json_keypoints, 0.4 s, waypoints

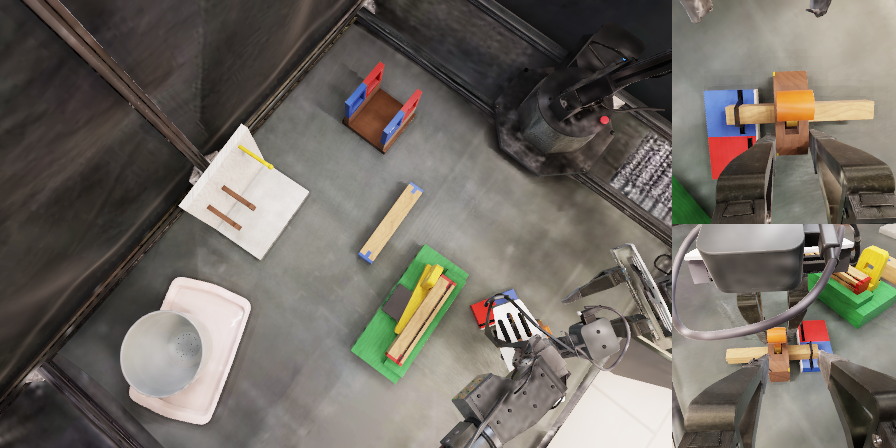R -196 -185 95, 45 79 -41, 87 -49 0, 36. L -167 -107 30, -15 -27 -95, -87 49 0, 24. Camera 97 35 766, 12 -14 -98, -77 -64 0
{"right": {"points": [-250.1, -280.3, 144.0, -220.2, -171.2, 95.3, -171.9, -198.6, 95.1]}, "left": {"points": [-149.6, -73.8, 143.8, -186.6, -95.9, 29.6, -148.4, -117.3, 29.8]}}

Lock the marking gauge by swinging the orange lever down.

{"right": {"points": [-231.6, -259.8, 134.1, -202.3, -150.4, 85.7, -153.5, -177.9, 85.5]}, "left": {"points": [-138.3, -82.4, 144.2, -164.5, -108.7, 29.6, -147.2, -118.6, 29.7]}}
